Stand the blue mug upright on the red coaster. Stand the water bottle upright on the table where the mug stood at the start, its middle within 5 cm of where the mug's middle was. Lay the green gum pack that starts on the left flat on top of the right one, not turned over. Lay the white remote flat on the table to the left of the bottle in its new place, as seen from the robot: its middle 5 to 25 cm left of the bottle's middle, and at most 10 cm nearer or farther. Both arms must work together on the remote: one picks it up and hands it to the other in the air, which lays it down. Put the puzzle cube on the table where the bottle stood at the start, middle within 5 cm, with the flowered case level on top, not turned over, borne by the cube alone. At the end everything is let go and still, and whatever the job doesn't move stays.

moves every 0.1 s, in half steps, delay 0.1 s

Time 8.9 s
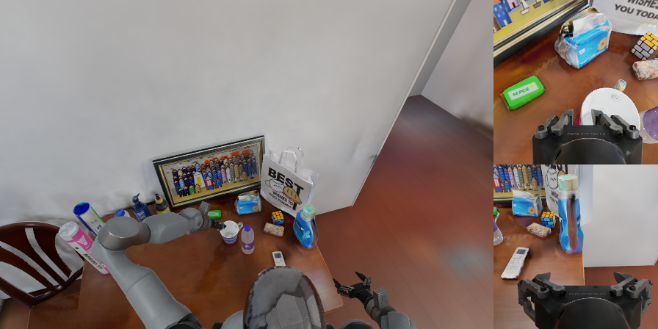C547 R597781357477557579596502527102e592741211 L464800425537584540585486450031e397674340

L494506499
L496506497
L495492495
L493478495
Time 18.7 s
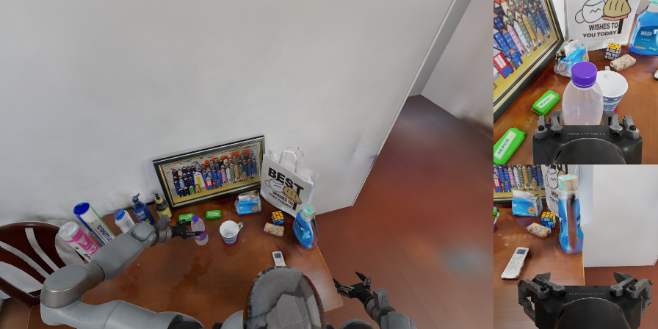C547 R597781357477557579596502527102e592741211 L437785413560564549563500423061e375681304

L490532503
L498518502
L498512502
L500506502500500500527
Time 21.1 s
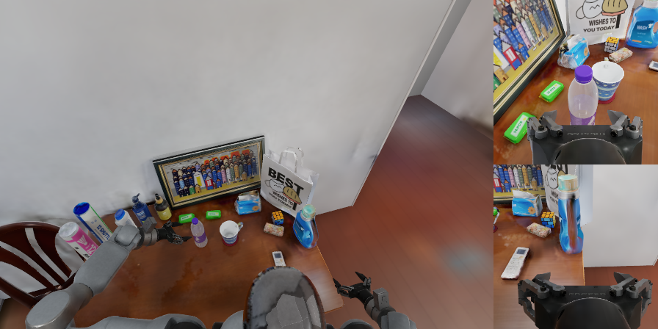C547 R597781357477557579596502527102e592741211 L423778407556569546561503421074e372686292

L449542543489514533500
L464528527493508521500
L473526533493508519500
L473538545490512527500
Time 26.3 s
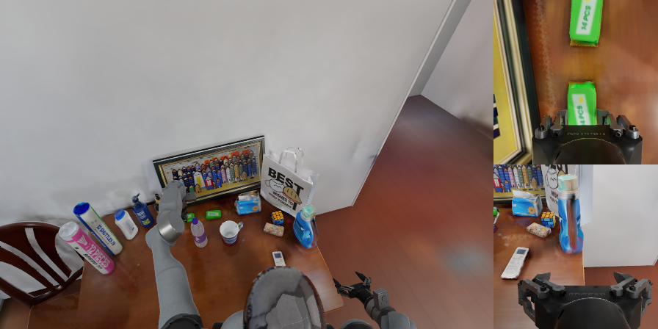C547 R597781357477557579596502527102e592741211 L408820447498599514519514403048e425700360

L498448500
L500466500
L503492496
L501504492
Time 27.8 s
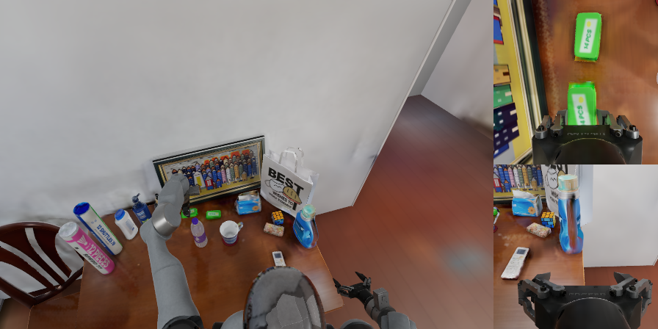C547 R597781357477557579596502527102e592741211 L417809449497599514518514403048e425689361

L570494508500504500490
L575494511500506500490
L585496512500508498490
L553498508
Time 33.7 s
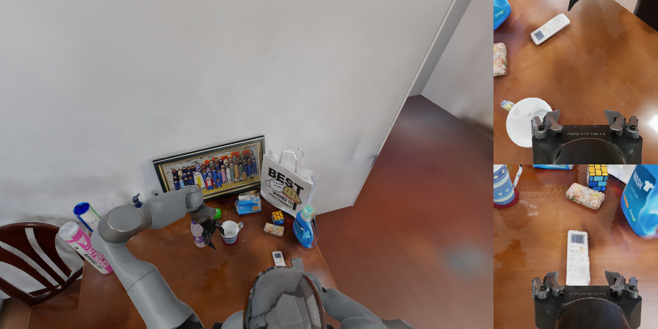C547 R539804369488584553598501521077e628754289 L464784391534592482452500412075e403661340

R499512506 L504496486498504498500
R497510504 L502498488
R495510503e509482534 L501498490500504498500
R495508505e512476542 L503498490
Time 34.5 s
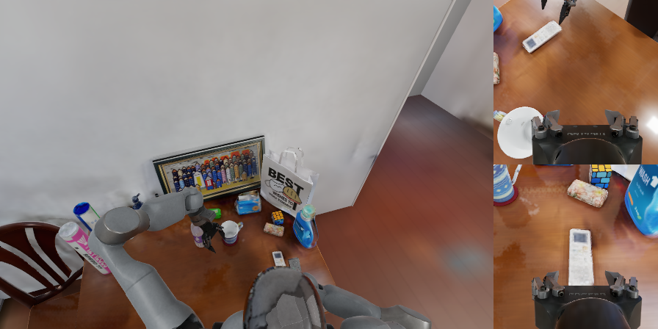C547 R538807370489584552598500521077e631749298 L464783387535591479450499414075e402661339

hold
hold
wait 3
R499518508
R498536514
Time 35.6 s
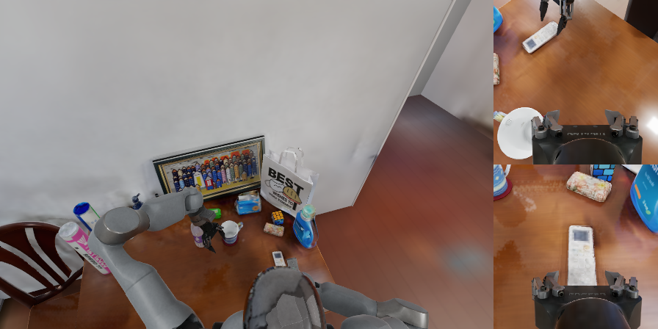C547 R537818374489585552598499521077e630747303 L465783387535591479450500414075e402661339

R495522509
R497516504500500500463e500494514
R498506500500500500463e504490513
R500500500500498500472
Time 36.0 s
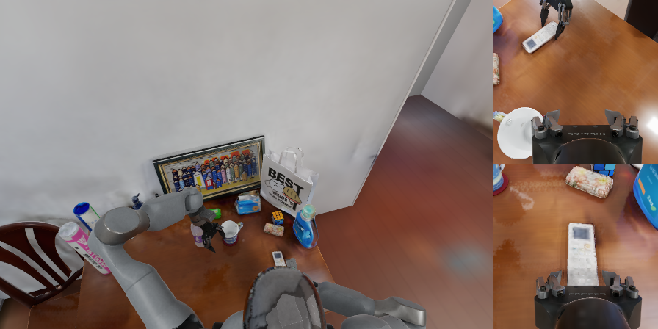C547 R537820375489584552598500521059e630748304 L465783387535591479450500414075e402661339

R500500500500498500490
R500500500500500500490
R500500500500500500490
R498492500
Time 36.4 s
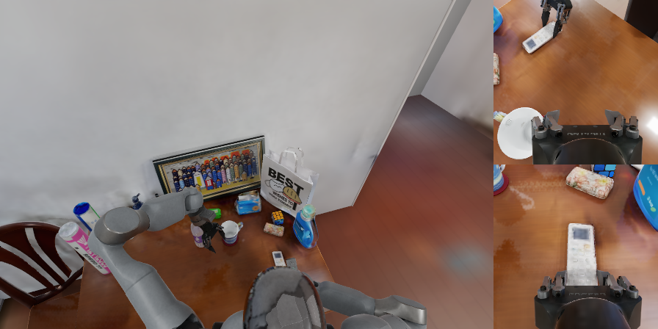C547 R537820375489584552598500521050e630747305 L465783387535591479450500414075e402661339

R498482500
R498460500
R499442504
R497458506e506484515
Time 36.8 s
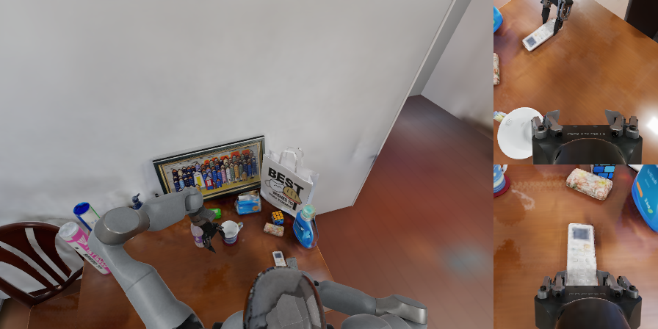C547 R537815374489585551598499521050e631746306 L465783387535591479450500414075e402661339

R497480506e504488513
R500496502
hold
hold
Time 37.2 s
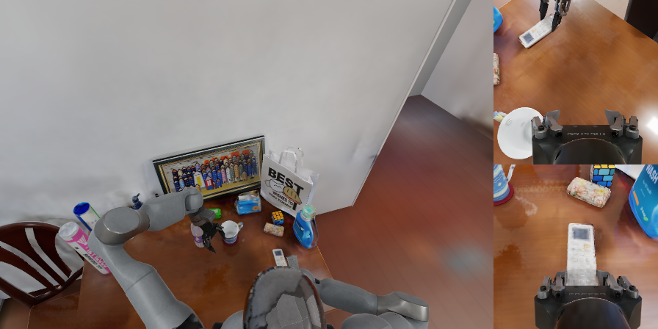C547 R537812375489585552598500522050e631744308 L465783387535591479450500414075e402661339

hold
R486486502500494500490
R471474502500488500490
R447468503502478502490
R433470503502472502490e484482556
R451480503500480500490e490474557
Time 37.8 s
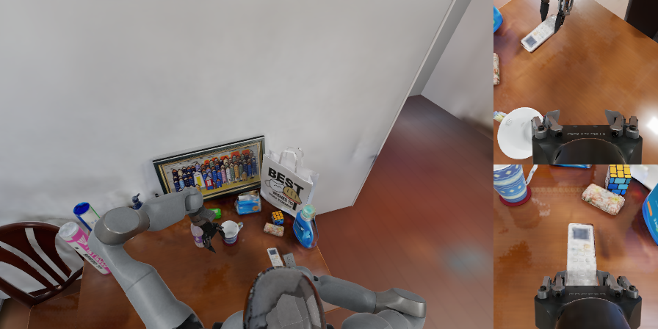C547 R530808375482585550595500532050e630743311 L465783387535591479450500414075e402661339

R452482507502480498490
R441482506500474498490
R447484503500478500490e480476552
R447484507502480500490e482468558
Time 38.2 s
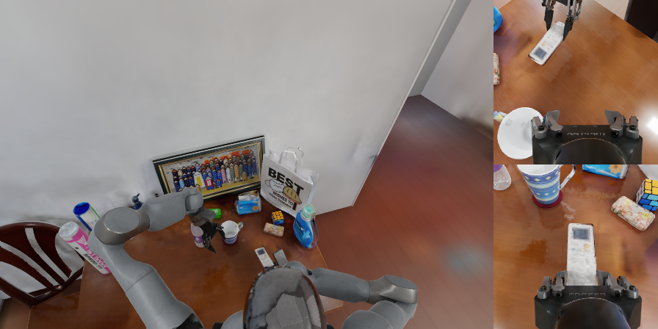C547 R518805375475585546588500548050e626740321 L465783387535591479450500414075e402661339

R439484505502474498490
R447484505500478500490
R449486505500478500490e477468549
R439484505500472500490e469458560
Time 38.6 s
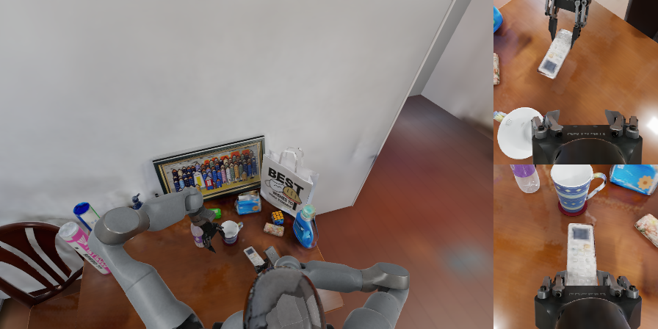C547 R507802375467585542579500561050e622736331 L465783387535591479450500414075e402661339

R450484509502478498490
R452486509502480498490
R441488504500474500490e464450557
R448484509502478500490e466442556
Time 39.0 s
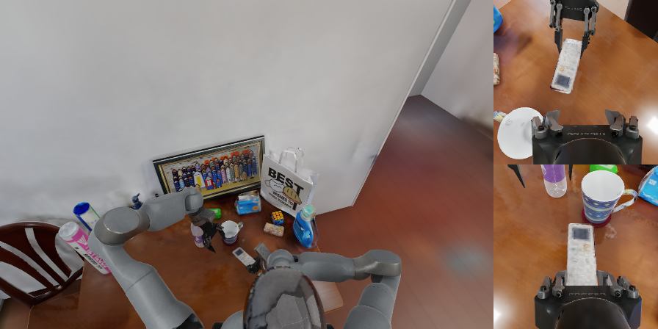C547 R496799375460585535567501574050e616729341 L465783387535591479450500414075e402661339

R462488515502484498490
R463494507500484498490
R466494509500486500490e471454536
R476494511502490500490e477452531
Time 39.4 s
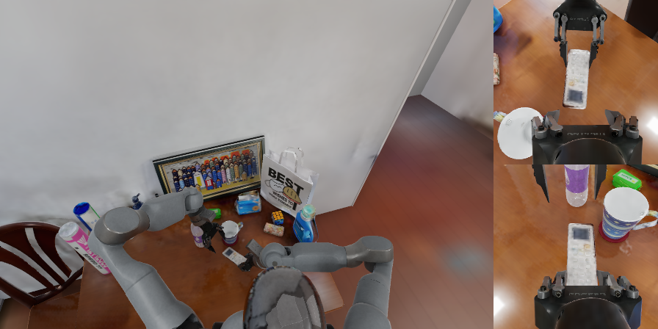C547 R487796376456585530557501582050e610721349 L465783387535591479450500414075e402661339

R484496510502494498490
R485498506
R487498506500496500490e481460522
R487498506e478448525
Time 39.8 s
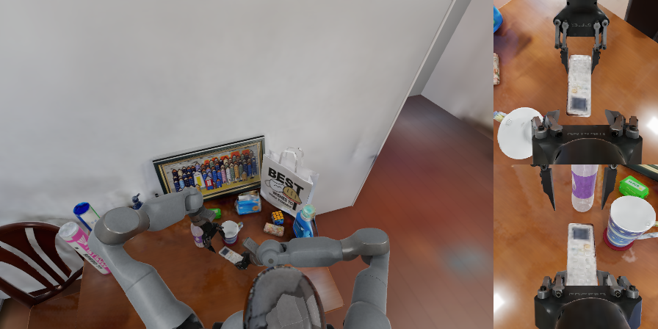C547 R483796377454585528553501585050e606715354 L465783387535591479450500414075e402661339

R492498513
R489500507500498498490
R489500507e477460517
R491498507e477446519
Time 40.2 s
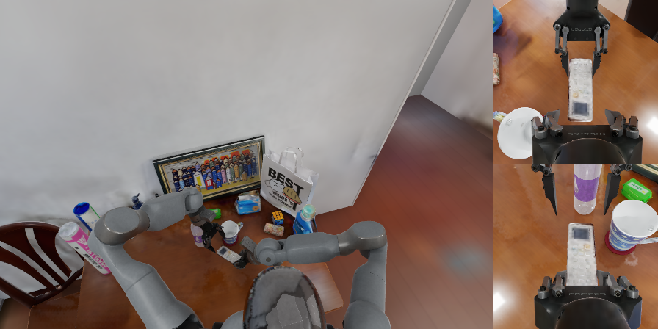C547 R480796377454585527552501585050e603707357 L465783387535591479450500414075e402661339

R499498508
R501502504
hold
hold
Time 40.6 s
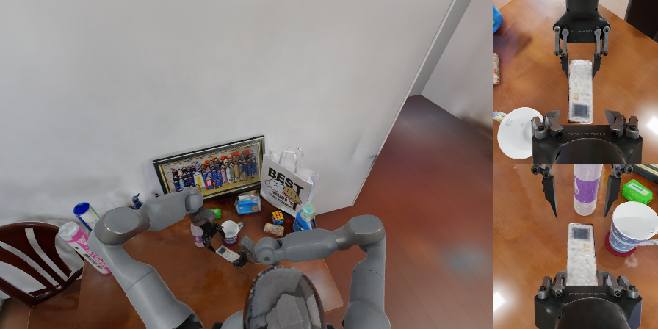C547 R480795378455585527552500586050e600702359 L465783387535591479450500414075e402661339

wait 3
L508516497
L515534494
L516542488500502500500
L512536490
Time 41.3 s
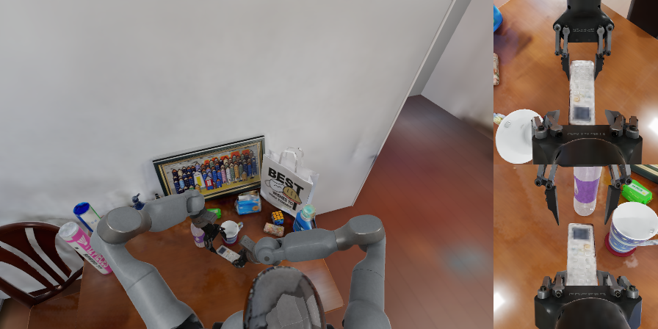C547 R480795379455585527552500586050e600702359 L467787386536591480450500413075e402662341

L509528491
L509522493
L507518495
L505512497
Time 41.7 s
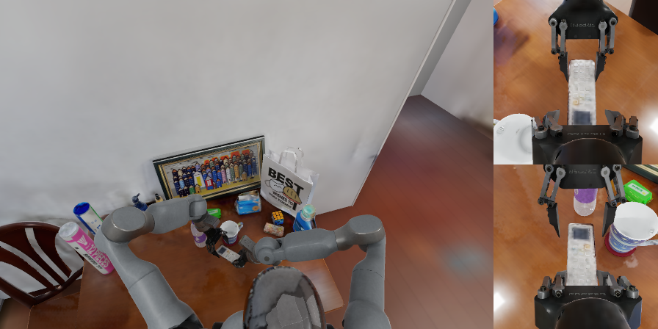C547 R480795379455585527552500586050e600702359 L469792385536591480449501414075e403664343

L503510496
L504512499
L505514497
L503512496
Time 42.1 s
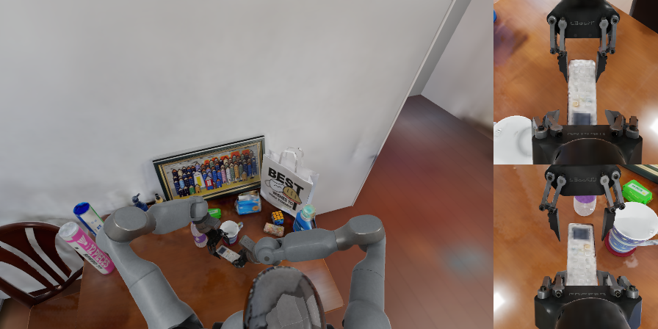C547 R480795379455585527552500586050e600702359 L469794385536591480449501414075e404665343

L502512498
L502510498
L500506498500502502463
L500504500500502502463
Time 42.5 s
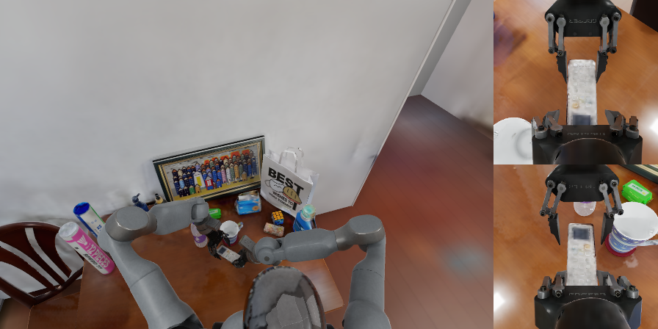C547 R480795379455585527552500586050e600702359 L470795384536591479449500414071e404666344

L500502500500500502472
L498502500500500500490
L498502500500500500489
L498502500500500500489
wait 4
R500498500500498500521
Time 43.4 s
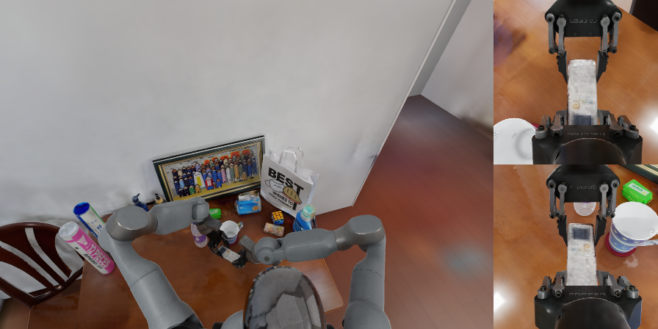C547 R480795379455585527552500586050e600702359 L470795384535591479449500414050e405666344

R500498500500498500521
R502500500500500500517
R502502500500500500505 L504498503
L502498502
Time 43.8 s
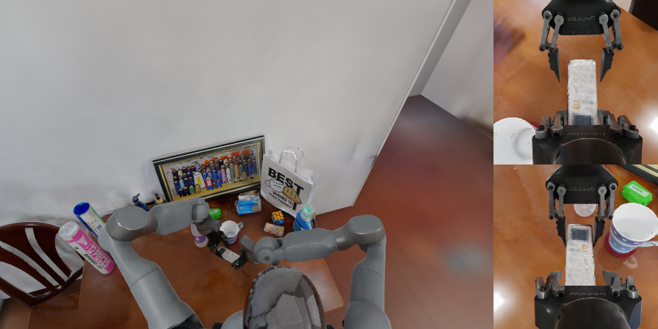C547 R480795379454585528551500586070e600702359 L470796384535591479449500414050e405666344

hold
hold
R511484493
R520468489
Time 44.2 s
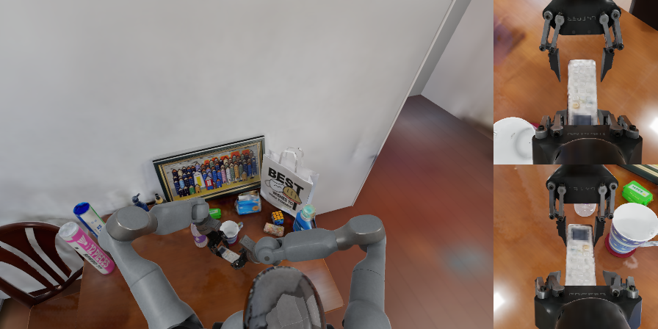C547 R481795378454585527551500586070e602700359 L470796384535591479449500414050e404666344

R535458507500506500500e525440493 L481502503500494500490
R549460527500514500500e527430492 L463506507500488500490
R540474528502510498500 L465506507500490502490
R536488529500512498510 L455510502500484502490
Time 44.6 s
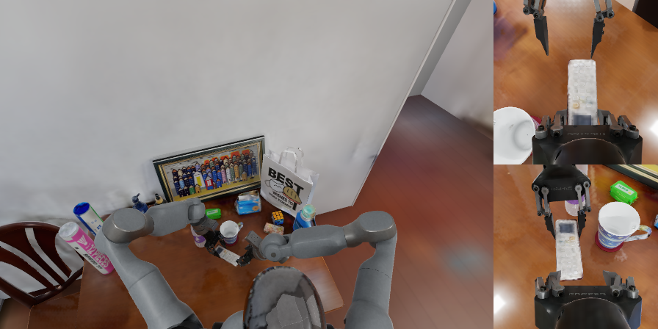C547 R488788381456585529556501583070e606692357 L466797385536591481453500412050e402667342

R543496538496516497510e511462493 L440512497500476500490
R540496544498514498507e505454495 L439516491498476500490
R539496552501514496500 L445516490498478500490
R541502550498518498500 L438516493500474500490
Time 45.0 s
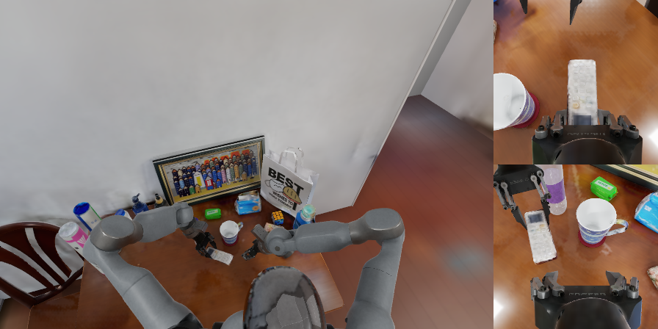C547 R495787387460586532564501577079e608686356 L455799385539591487467500406050e395668336

R541502550498516498500 L437518491500474500490e454520451
R541504550498516498500e503476496 L441516492500476500490e458522452
R541506552498518498500e498472498 L438516493500474500490
R539504552500516498500 L438518493500476500490
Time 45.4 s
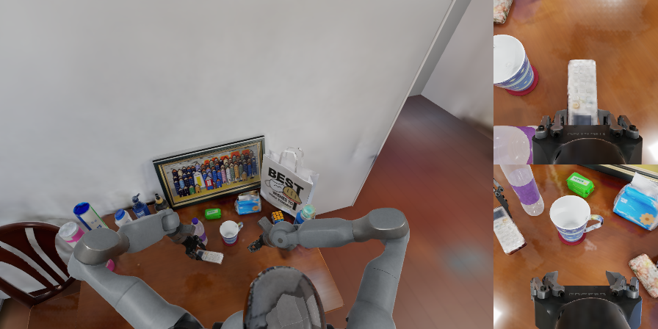C547 R503788396465587534572502569079e610684355 L442802384541591494485500401050e387672327

R537506550500516498500 L438518495498476500490
R541508554498518498500 L433518501500472500490
R537508550498516498500e496486501 L433516501500474502490
R539508550498516498500e494484501 L435516501500476502490
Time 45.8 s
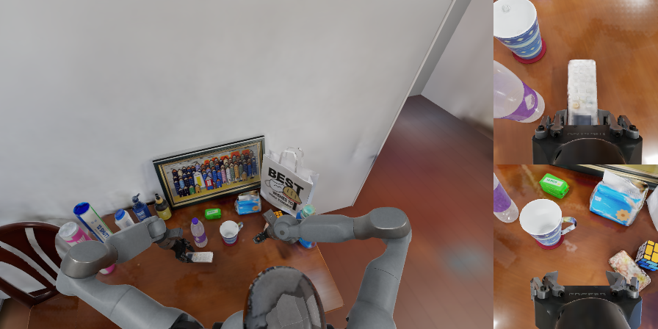C547 R511790406470588537580502560079e611682354 L429806384541591502503500400050e381675318

R541506554498516498500 L434516507500474500490
R537506552498516498500 L435518505500474500490e481524465
R537506550498516498500 L432518509500474500490e486524472
R539510550498516498500 L433514517500472500490
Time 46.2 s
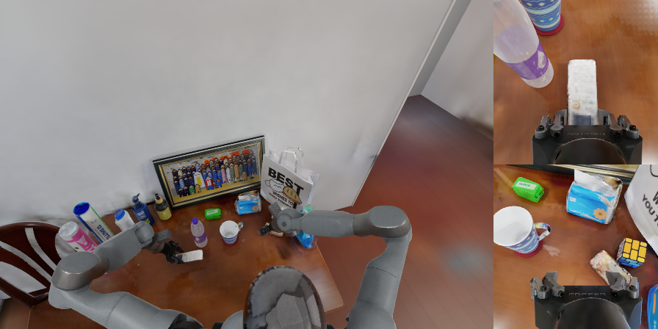C547 R518791416475589538586502551079e610681354 L416809385540591509521500402050e378679312

R537508550498516498500e487492506 L435512519500474502490
R539510552498518498500e483490508 L442512524500476502490
R542508561499518496500 L443514532498474500490
R537508550501514496500 L454512528498480502490
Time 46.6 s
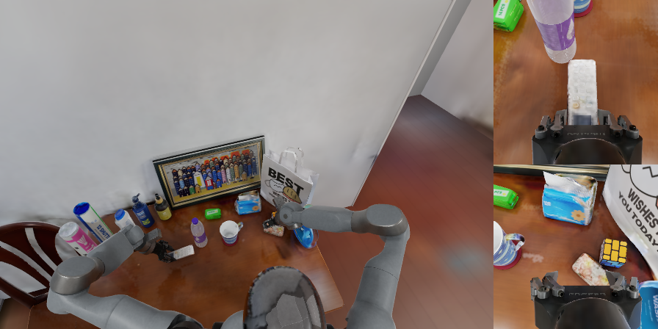C547 R527793427482590539592501539079e608681355 L403812390538591517542500409050e377681311

R535512549500516498500 L467524518500486502490
R539518552496518497500 L482538512500488500490
R531512541498514498500 L488532502500494502490
R525510538500512498500 L496522501
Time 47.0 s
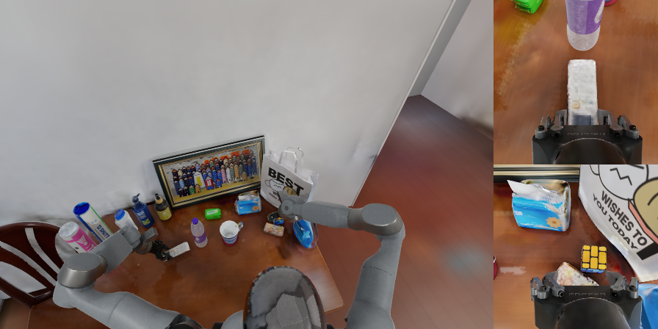C547 R534796436488591540596500529079e605682357 L398817393535591520549500413050e378683314

R523518538498512500500e474502512 L502522500
R517524535498510500500e472502512 L502520498
R512526526 L498512498
R503518510 L500504500500500500516
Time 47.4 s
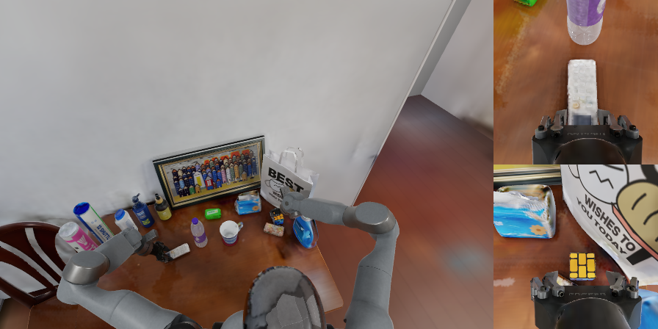C547 R537799441490591540597501523079e602683359 L398820393535591520549500413050e379684316

R502508502 L500502500498500500516
L502502500498500500514
L500502498500500500505e497506495
L501502496e497506493
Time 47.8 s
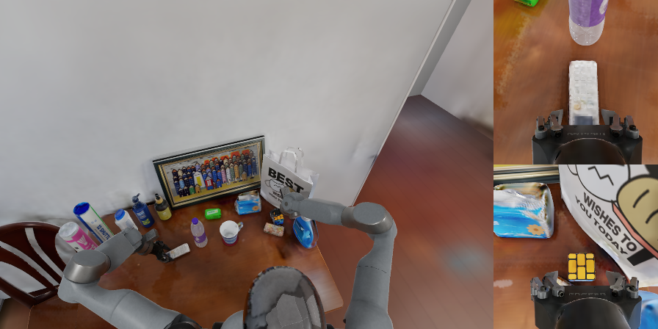C547 R537801442490591539597500523079e601684359 L398820394535591520549500413065e379684317

L501502494
hold
L498484498
L494468497
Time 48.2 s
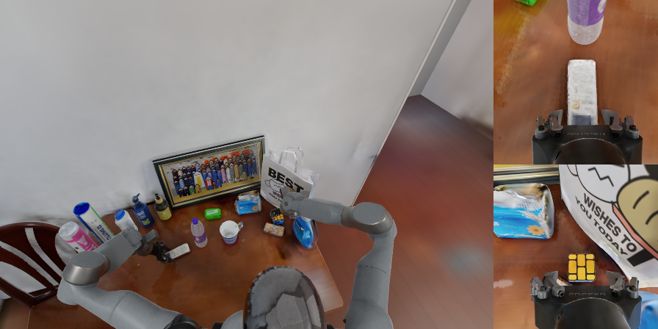C547 R537801442490591540597500523079e601684359 L398820393535591520549500413065e378684315

L490446497
L489434492
Re490484503 L496452497
Re487482504 L498460498
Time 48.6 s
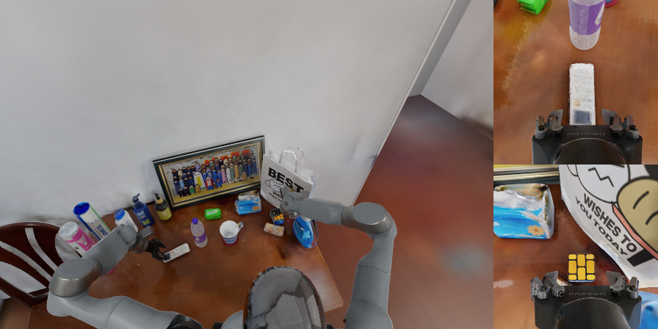C547 R537801442490591540597501523079e601684359 L396810392535591520550500413065e376682308

L495456491
L492454497
L498464498
L498476498
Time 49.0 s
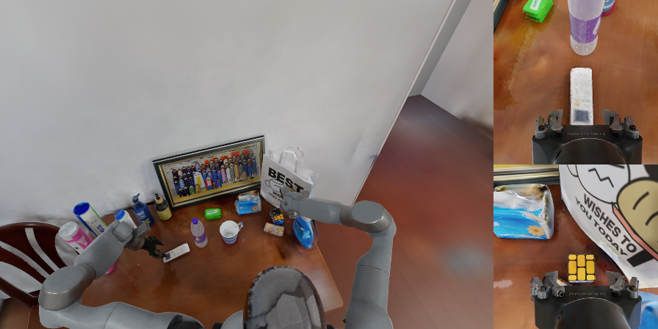C547 R537801442490591540597500523079e600682359 L395802391535591520549500413065e374682301

L498480498
L496482497
Re490488503 L498484498
Re490486503 L498486498
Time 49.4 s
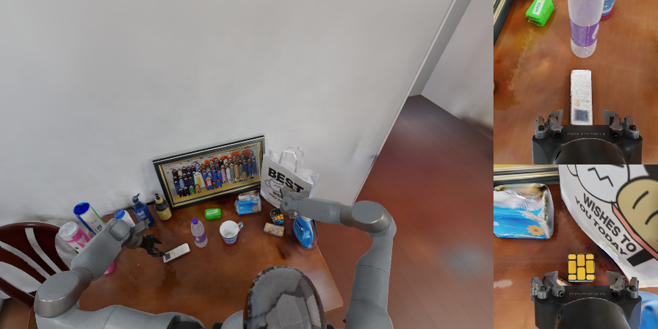C547 R537801442490591540597501523079e599682359 L394798391535591520549500413065e373682298

L498488498
L498488500
L498490498
L498488498
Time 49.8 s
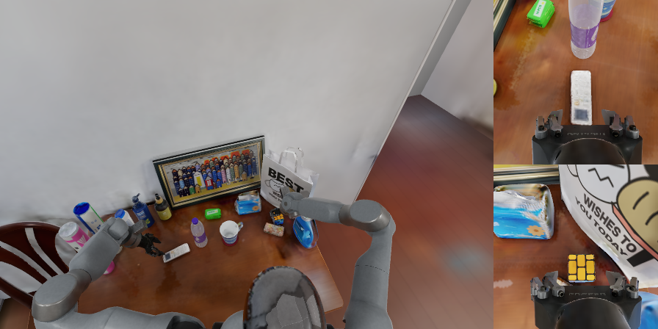C547 R537801442490591540597500523079e598681360 L394795391535591520549500413065e372683296

L500492498
L502496500
hold
hold
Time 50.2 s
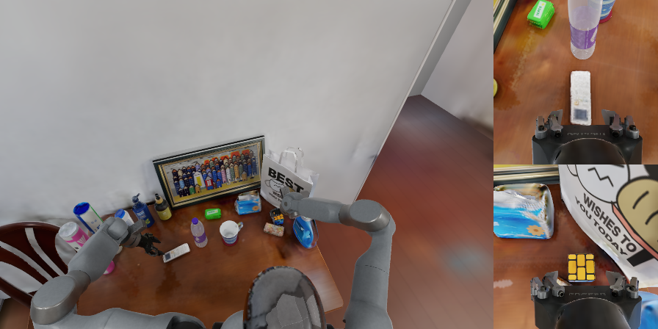C547 R537801442490591540597500523079e598681360 L394794390535591520549500413065e372683295

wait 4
R499514506
R499528510
R500546512
R500554514
R500552512
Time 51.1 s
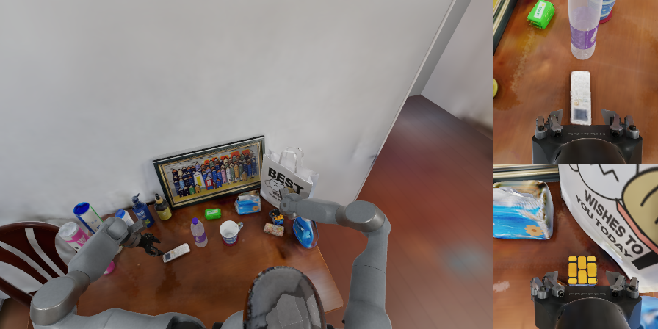C547 R536807444490591540597501523079e596685361 L394794390535591520549500413065e372684295

R501546510
R501534510
R501524506e498530502
R501512504500500498463e504520499
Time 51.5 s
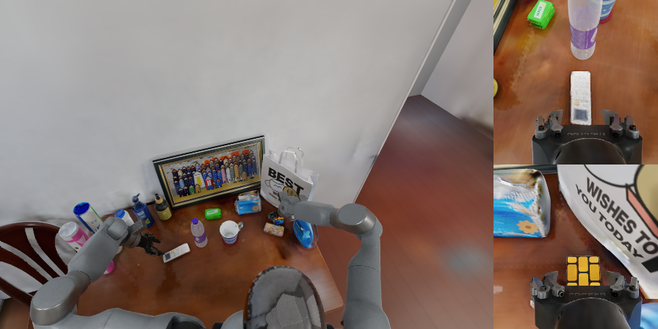C547 R536814446490591540597500523079e592691362 L394794390535591520549500413065e372684295

R500506500500500500463
R502500500500500500473
R502500500500500500491
R500500500500500500491
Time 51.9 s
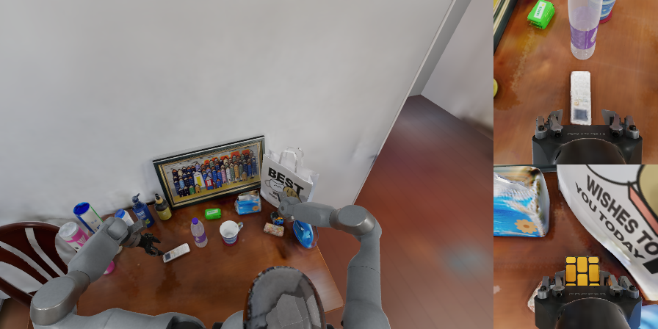C547 R536815446491591540597500523053e593693362 L394794390535591520549500413065e372684295

R500500500500500500491
R500492500
R500482500
R500460502
R498446502
R497462504
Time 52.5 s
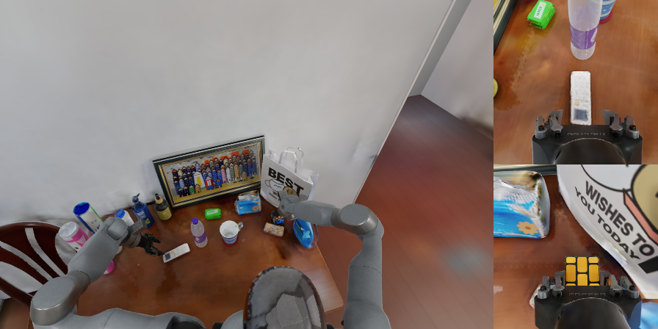C547 R537811446491591540597499523053e594690362 L394794390535591520549500413065e372684295

R496486501
hold
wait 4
R490490486
R478482473500496500490
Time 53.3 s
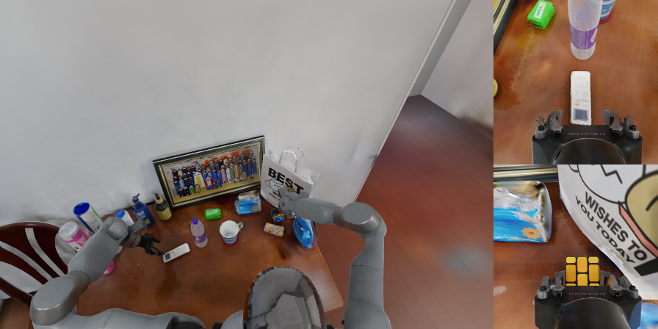C547 R536807445491591540597499523053e595687362 L394794390535591520549500413065e372684295

R457484460500492502490
R450490451500490502490
R456496455500490502490
R456496455500492500490
